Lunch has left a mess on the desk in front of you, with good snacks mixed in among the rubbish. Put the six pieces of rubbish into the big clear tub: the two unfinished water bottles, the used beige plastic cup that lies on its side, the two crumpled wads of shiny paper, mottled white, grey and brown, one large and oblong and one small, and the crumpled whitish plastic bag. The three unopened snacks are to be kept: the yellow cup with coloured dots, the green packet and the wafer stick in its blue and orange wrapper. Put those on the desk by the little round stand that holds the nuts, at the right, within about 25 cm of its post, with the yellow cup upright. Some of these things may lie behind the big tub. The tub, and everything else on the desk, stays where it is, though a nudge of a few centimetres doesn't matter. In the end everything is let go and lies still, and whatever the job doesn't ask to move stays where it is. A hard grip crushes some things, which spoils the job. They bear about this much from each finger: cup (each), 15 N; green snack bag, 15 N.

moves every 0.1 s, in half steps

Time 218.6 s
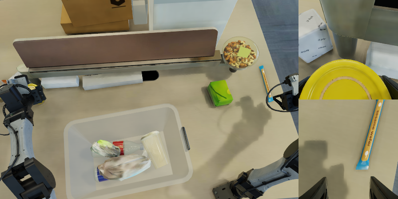C567 R639711343479583552593501536048 L367721356477560576596500529076

L501502498498500499495
L501502498498500499508
hold
hold
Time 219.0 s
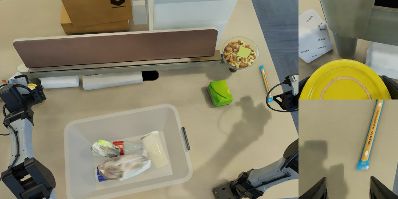C567 R639711343479583552593501536048 L367721356477560576596500529076

hold
L503482493
L508462486502500501500
L519428473
L531398463
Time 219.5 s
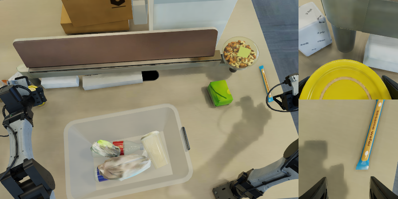C567 R639711343479583552593501536048 L369722353478564574596499529076

L554368459508504501500
L576340465516504504500
L562356483519504505500
L579362490521504506500
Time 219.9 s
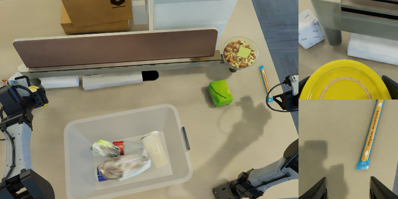C567 R639711343479583552593501536048 L378708347480564575596498527076

L592382484518504503500
L595396481516504502500
L590390488520504503500
L580388488522502504500
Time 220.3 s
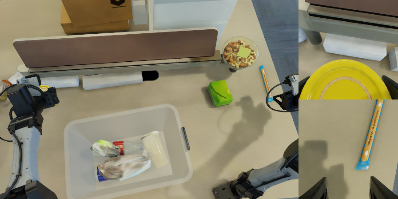C567 R639711343479583552593501536048 L394699344484563576597496523076

L551406490519500505500
L551412490518498505500
L558416488518500505500
L572412485518500503500
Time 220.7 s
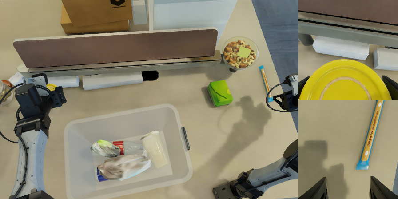C567 R639711343479583552593501536048 L402694343485561578597496523076

L560414489520500503500
L558410488520500503500
L560412484520498503500
L569414482518500503500
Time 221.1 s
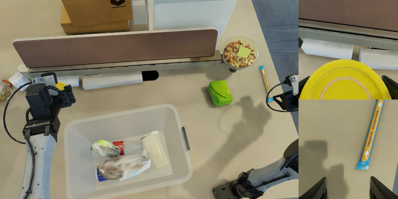C567 R639711343479583552593501536048 L415688341487558580598495520076

L557420485518500503500
L558420484519500501500
L561424481517498500500
L572422478517498500500
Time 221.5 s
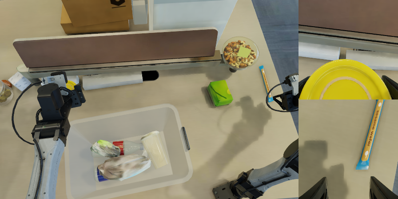C567 R639711343479583552593501536048 L426682340488555582598494518076

L558428482517498500500
L555428478517498500500
L556430477515498499500
L566428474515498499500
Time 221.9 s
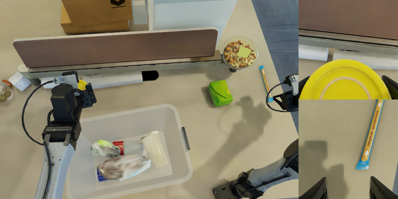C567 R639711343479583552593501536048 L437677338490554584598493516076

L555430478515498499500
L555428478517498500500
L556426477517496500500
L568420474520498499500
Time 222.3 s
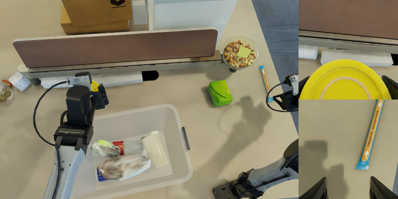C567 R639711343479583552593501536048 L449674336492553585599493514076

L554422478520498499500
L551418479520496497500
L554418478520496497500
L567410476520496497500
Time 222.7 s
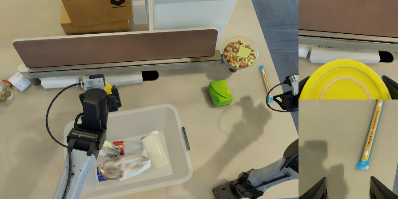C567 R639711343479583552593501536048 L460673333493552585599493512076

L552408481523498496500
L550400483526496495500
L553402480524496494500
L564398478524496494500
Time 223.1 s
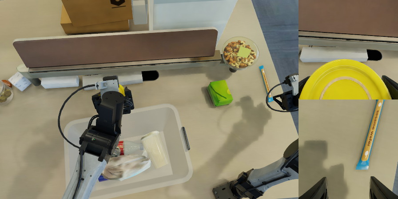C567 R639711343479583552593501536048 L472669331495551586599493510076

L554406482524496494500
L551416483522496493500
L554426482519494495500
L565426482520496493500
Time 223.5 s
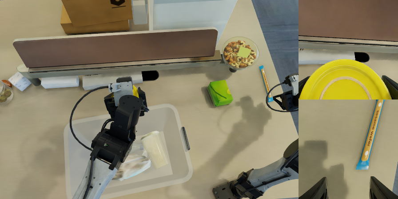C567 R639711343479583552593501536048 L483662327497546589599491508076

L554438488517496494500
L553452490515496495500
L557460490514494497500
L572458485515496495500
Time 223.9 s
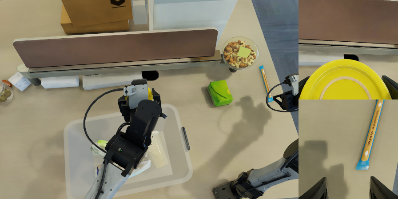C567 R639711343479583552593501536048 L494659324499543590599490506076

L556458487513496494500
L552458488513496494500
L557458485515494495500
L568458483515496493500
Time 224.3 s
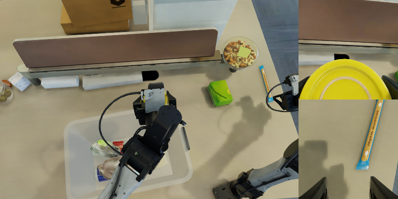C567 R639711343479583552593501536048 L506657321500541591599490504076

L557464485513496494500
L553468484513496494500
L558468484513494494500
L568470479514496492500
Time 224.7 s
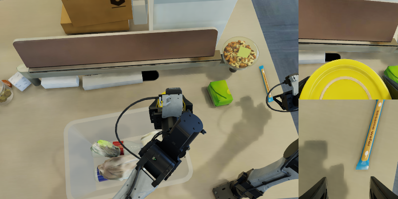C567 R639711343479583552593501536048 L517657318502539592599490502076

L556470483514496492500
L554476482513496494500
L556476483514496492500
L566480478514496492500
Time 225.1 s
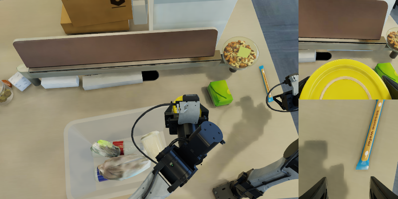C567 R639711343479583552593501536048 L528658314504537593599490500076

L554480482511496494500
L554486482511496494500
L555488480512496492500
L563492475512496492500
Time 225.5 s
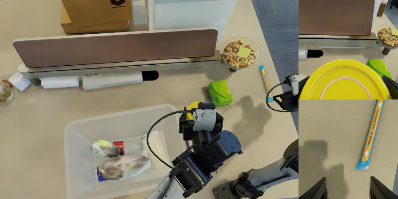C567 R639711343479583552593501536048 L539661311505536593599490498076

L551488479510496491500
L551496479509496493500
L549500478509496493500
L557508475507496492500
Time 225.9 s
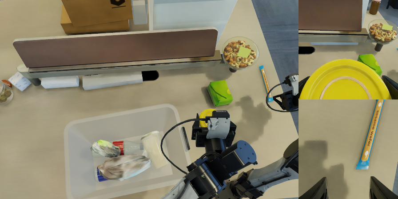C567 R639711343479583552593501536048 L549666307507535593599490497076

L545504477507496494500
L541514477505496493500
L534522479502494494500
L537532476500494494500
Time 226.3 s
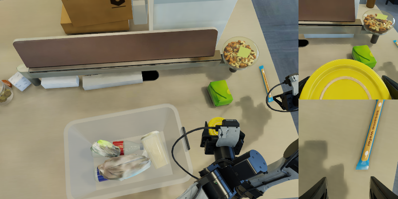C567 R639711343479583552593501536048 L557673302507538592600491496076

L531520480503494493500
L522530481498494495500
L511536483495492496500
L508544484493492495500
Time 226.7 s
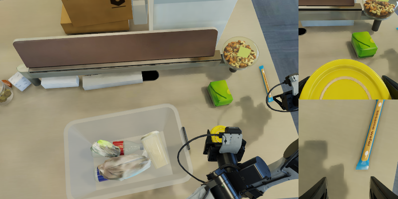C567 R639711343479583552593501536048 L560682298506543590600494497076

L509532486496492494500
L505542487493494497500
L501552485490494498500
L495562485487494499500
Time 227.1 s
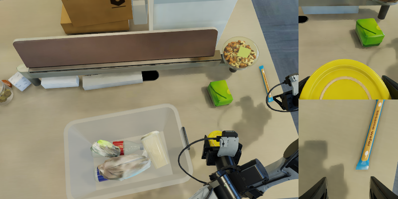C567 R639711343479583552593501536048 L559692296501550587600497500076

L497556486490494498500
L494572487489496502500
L492580486488496504500
L492586486486496503500
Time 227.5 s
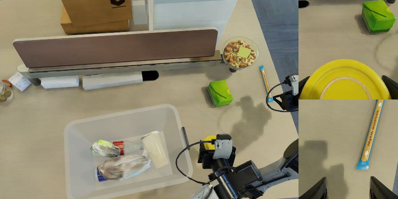C567 R639711343479583552593501536048 L557703294498556583600500503076

L495570490489496502500
L498560495494496500500
L499552497
L500546500
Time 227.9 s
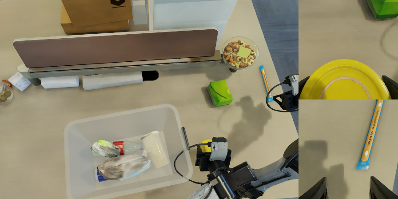C567 R639711343479583552593501536048 L556712292496560580600501504076

L501540503
L501534503
L501530503
L499526502
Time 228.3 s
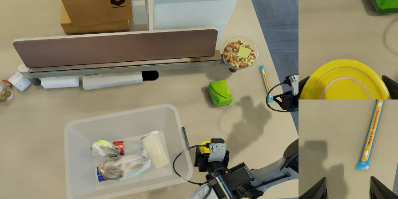C567 R639711343479583552593501536048 L556717292496560580600501504076

L501526503
L501524503
L501524503500498500500
L499518502
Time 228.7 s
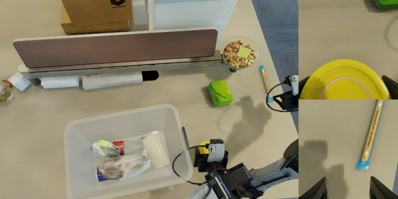C567 R639711343479583552593501536048 L556720292496561579600501504076

L501512503
L501506503
hold
hold
hold
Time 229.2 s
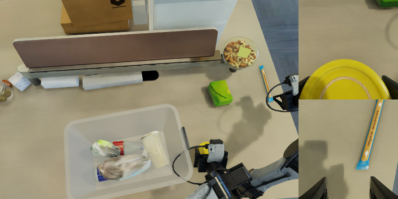C567 R639711343479583552593501536048 L556721292496561579600501504076

hold
hold
hold
hold
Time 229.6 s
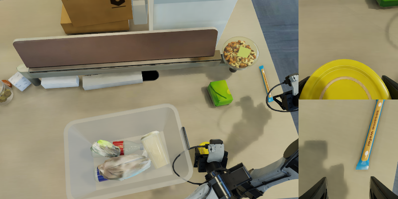C567 R639711343479583552593501536048 L556721292496561579600501504076

hold
hold
hold
hold
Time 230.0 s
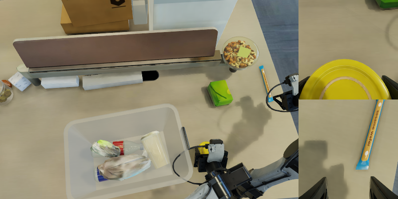C567 R639711343479583552593501536048 L556721292496561579600501505076

hold
hold
L500500500500500500522
L500500500500500500522
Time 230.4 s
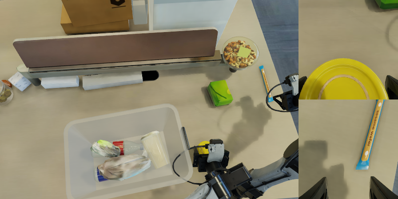C567 R639711343479583552593501536048 L556721292496560580600501505092

L500502500500500500512
L501502498
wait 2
L503482499501502498500
L506464502502502494500
L507434503504502495500
L509404504504502495500
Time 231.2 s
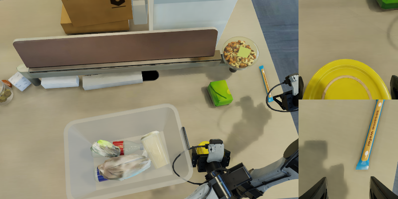C567 R639711343479583552593501536048 L555719292494561579600502505097

L513396505507502492500
L514386508512506492500
L506388502513508499500
L504376501515510501500
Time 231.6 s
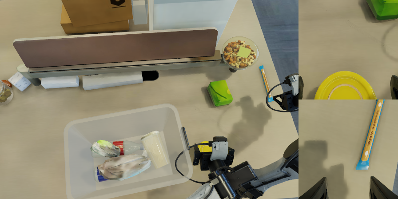C567 R639711343479583552593501536048 L556712293495559581600503504097

L507354505520512497500
L507342505523514496500
L507334505524514494500
L506356502521512491500
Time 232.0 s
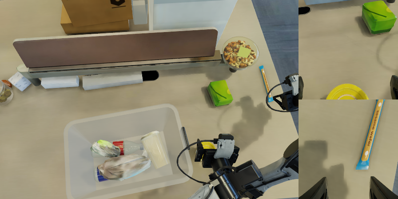C567 R639711343479583552593501536048 L557699295498553585600506499097

L502356501521510491500
L497356501521510491500
L496346505521512491500
L495362502517510489500
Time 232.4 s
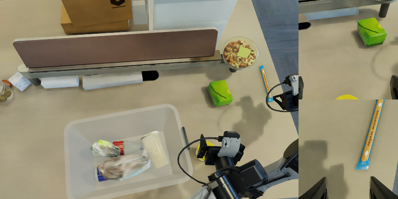C567 R639711343479583552593501536048 L558688296502547588600506495097

R493494495503496499500 L478356502517508489500
R488490491503492497500 L465354502515508489500
R483484489503488497500 L454354504514506492500
R469478480503482497500 L431372506511504494500
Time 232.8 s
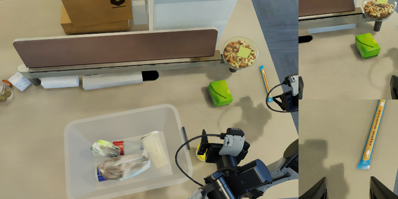C567 R638711342478583551592501538048 L555674296506542591600503492097

R461470474506476496500 L415398510506504496500
R456464470507474494500 L409414508
R445466464506468496500 L407430507500504496500
R439472457505466498500 L409442504498506495500
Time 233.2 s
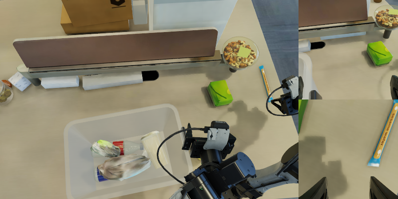C567 R632707337473583548587500549048 L541666299503541591600504495097

R435476456505462498500 L412452501498506495500
R433480457505462498500 L412458501496506494500
R430480458506460496500 L413464499496506494500
R428482458506460496500 L413468499494506493500
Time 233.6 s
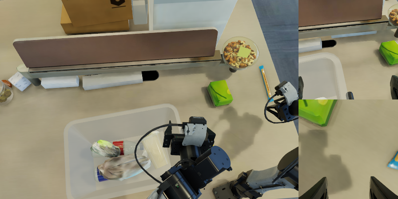C567 R624705330466584543579501561048 L528664300502543590600504496097

R429484456508460497500 L413472499494506493500
R431488456507460498500 L415476498494506493500
R431490456505460498500 L418478496496508494500
R431492456505460498540 L418480496496508494500
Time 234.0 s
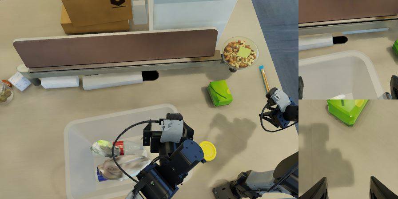C567 R613703322458584535565501576059 L511666302500548588600503499097

R430492454505460498540 L418484496494508493500
R432494453505462498528 L420484497494508493500
R429496449504460500511 L451482494498508495500
R425498445504458500505 L482476491500510494500
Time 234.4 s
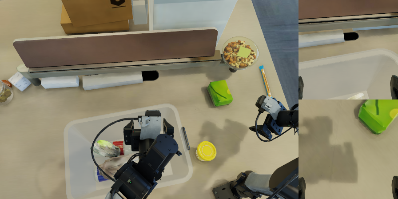C567 R604702315453584528552501585097 L498667303498551586600503501097

R434500453504464500500 L502476488502512494500
R435500452504462500500 L502476488502510494500
R433502446503462499500 L500474489502508494500
R439504451503464499500 L500472489504508495500
